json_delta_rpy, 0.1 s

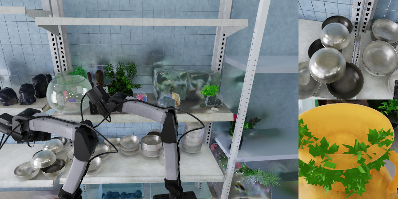R 278 105 394, 94 13 -32, 14 -99 2, 76. L 188 395 297, 84 0 -55, 2 -100 3, 94. Camera -720 5 833, 91 -13 -38, -14 -99 1

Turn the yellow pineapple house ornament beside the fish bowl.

{"right": {"position": {"x": 0.3, "y": 0.1, "z": -0.5}, "rotation": {"roll": 0.1, "pitch": -0.4, "yaw": -0.5}, "grip": 0.77}}
